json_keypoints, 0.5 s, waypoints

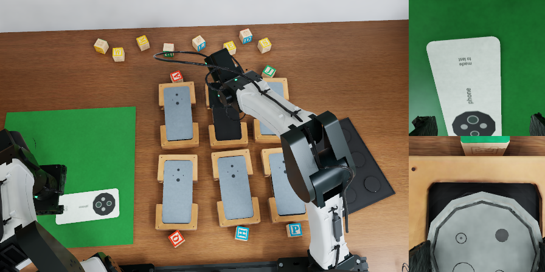R 472 -50 55, 44 3 -90, 4 -100 -1, 53. L 199 371 86, 0 0 -100, 100 2 0, 64. Camera 17 32 916, 36 -2 -93, -4 -100 0
{"right": {"points": [419.7, -52.8, 162.6, 470.9, -13.2, 55.1, 473.9, -86.5, 54.5]}, "left": {"points": [199.9, 371.6, 206.4, 241.5, 372.2, 86.2, 157.2, 370.5, 86.6]}}

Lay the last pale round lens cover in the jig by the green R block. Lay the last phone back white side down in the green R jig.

{"right": {"points": [421.8, -50.0, 167.2, 475.7, -16.2, 60.8, 477.3, -78.7, 60.1]}, "left": {"points": [199.5, 370.2, 204.2, 241.1, 370.9, 84.0, 156.7, 369.1, 84.4]}}
